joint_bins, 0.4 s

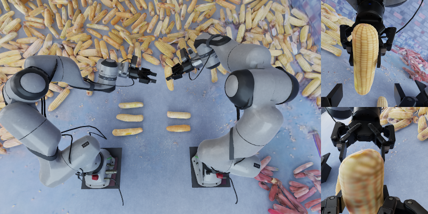R joints -18 26 22 -119 56 111 -108, 503 -99 249, -22 85 -47, 88 -3 -47, 51. L joints 40 49 -56 -122 -57 133 108, 491 -22 249, -15 -96 -23, -86 1 51, 78. Camera -9 -48 1165, 32 0 -95, -1 -100 0

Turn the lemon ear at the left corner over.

123 131 129 130 135 119 126 31 124 129 127 129 126 131 128 225
